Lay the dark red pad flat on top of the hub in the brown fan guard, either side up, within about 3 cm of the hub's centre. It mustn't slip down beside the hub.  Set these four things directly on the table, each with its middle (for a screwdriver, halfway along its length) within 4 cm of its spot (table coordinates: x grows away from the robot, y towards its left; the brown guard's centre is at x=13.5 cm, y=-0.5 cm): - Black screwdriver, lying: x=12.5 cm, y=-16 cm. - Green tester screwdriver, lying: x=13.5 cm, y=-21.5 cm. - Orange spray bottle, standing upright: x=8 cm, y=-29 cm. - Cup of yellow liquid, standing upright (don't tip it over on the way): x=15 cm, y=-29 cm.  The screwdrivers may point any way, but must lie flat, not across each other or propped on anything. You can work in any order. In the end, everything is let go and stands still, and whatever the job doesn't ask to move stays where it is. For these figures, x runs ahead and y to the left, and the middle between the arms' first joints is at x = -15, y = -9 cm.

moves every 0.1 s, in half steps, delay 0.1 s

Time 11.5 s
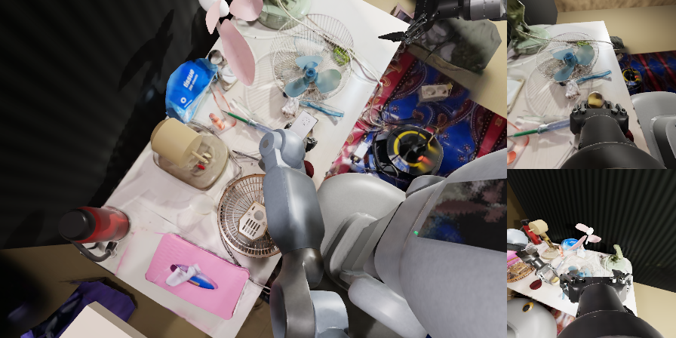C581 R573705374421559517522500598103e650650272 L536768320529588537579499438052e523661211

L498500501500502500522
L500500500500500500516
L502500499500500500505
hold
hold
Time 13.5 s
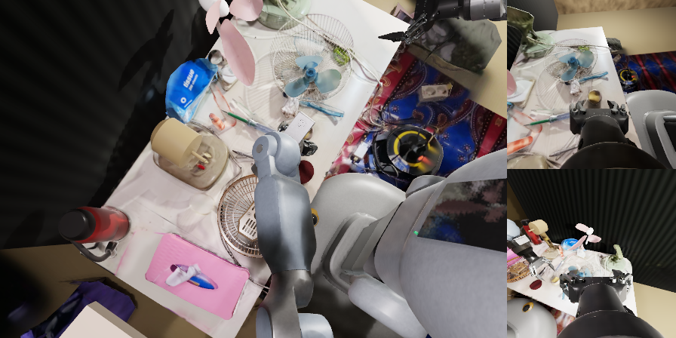C581 R573705374421559517522500598103e650650272 L533757315530588536578499438073e516661201

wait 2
R490514477498494494500 L488480484
R480526455499488488500 L475460468
R473530445499486488500 L469450463
R475530446499486488500e531478504 L474444467
R477530447497486487500e536474510 L473444465
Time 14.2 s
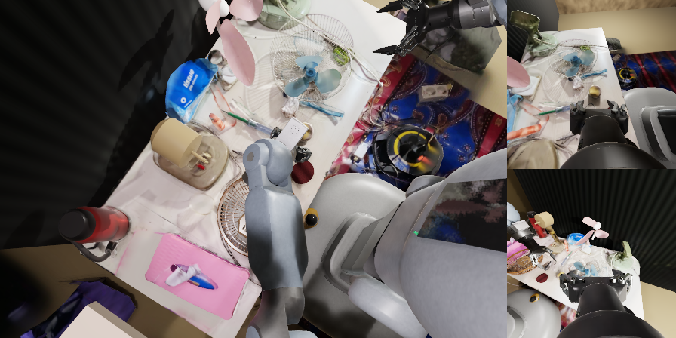C581 R569710365424564511514500599103e651649272 L527749309529589536578499438073e512660194

R489518466498490491500 L485464481
R484516467499490493494 L483468478
R481526456500488490494 L476460463
R474528447499486488500e520484512 L463456455
R485516468499492493500e522482516 L483470478e506500472
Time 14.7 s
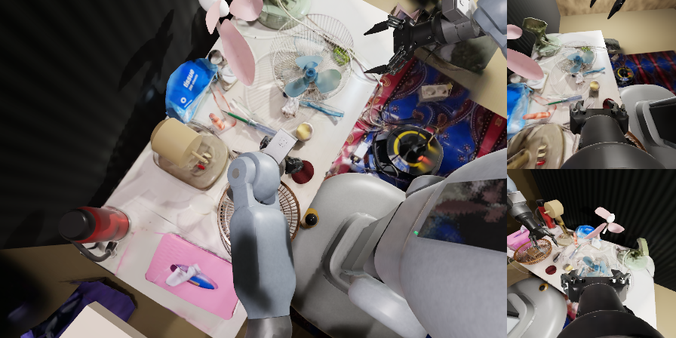C581 R564717354430571502504500600098e656645273 L520739300529589536578499438073e507657184

R486516465501490492500 L479476473e512502473
R481526456500488487500 L476476456
R473528445499486488500 L455476446
R481516469501492494500 L477482470
R483516468502492493495e508494514 L477488467
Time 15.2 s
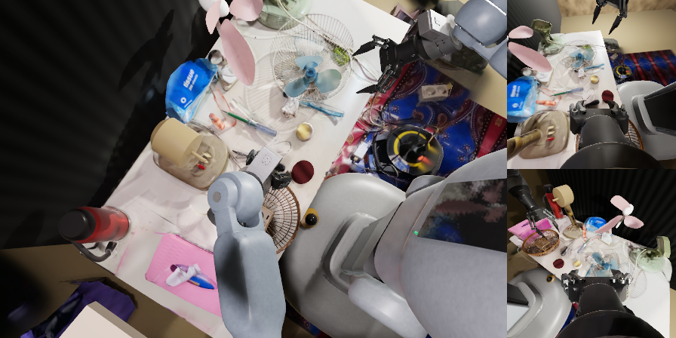C581 R560723344437577496495501600098e658643275 L512733290529588536578500438073e505654174

R481524459501488489495e508494519 L470488452e510494461
R477528444500484487500 L453490440e511492456
R483516468501492494500 L477494467
R481516466501492494500 L476494466
R480526458501488489500 L469490453
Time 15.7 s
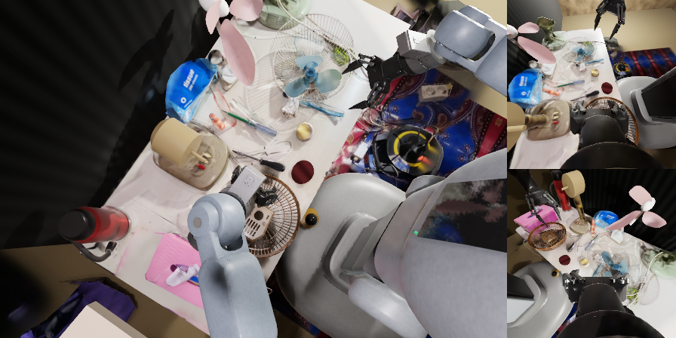C581 R556729335444583492486501599094e659643278 L504730280529588537578500438073e505652165

R471526447501484489500 L452490441
R482514471502490493500 L475494464
R483516468502492493495 L475494464e504492476
R481526459504490489495 L469490453e503486468
R473528445503486490500 L455490442
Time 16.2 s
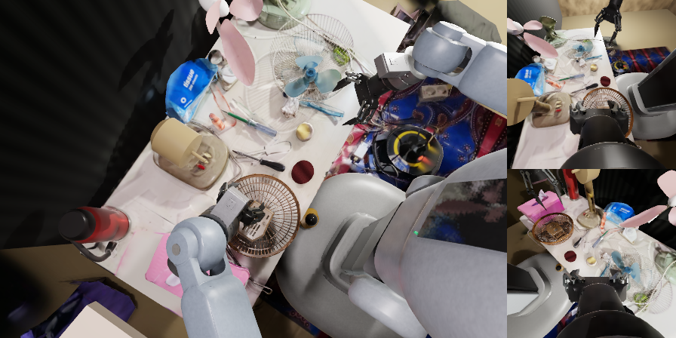C581 R552735324453588488477500597091e657645281 L495728269530588537578500437073e504648157

R481516466501490494500 L475494464
R483518468502492493500 L475494464
R484526459504488489500 L468492452
R475528446501486489500 L452492438
R484518467502492493500e473518485 L473496462
